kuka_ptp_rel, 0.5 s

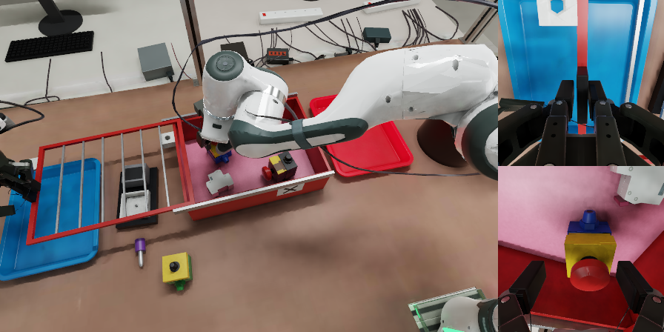R joints 11 58 43 -73 -52 127 -138, 630 -22 94, 22 7 -97, -38 92 -2, 82. L joints -14 11 11 -125 -5 135 -2, 554 495 150, 0 0 -100, 3 -100 0, 17. Camera 143 -7 790, 47 -10 -88, -22 -98 -1

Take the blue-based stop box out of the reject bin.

R: PTP_REL {A1 0.46, A2 1.14, A3 -0.97, A4 0.18, A5 -0.31, A6 1.35, A7 0.17}
R: GRIP(82.6)
L: GRIP(16.2)
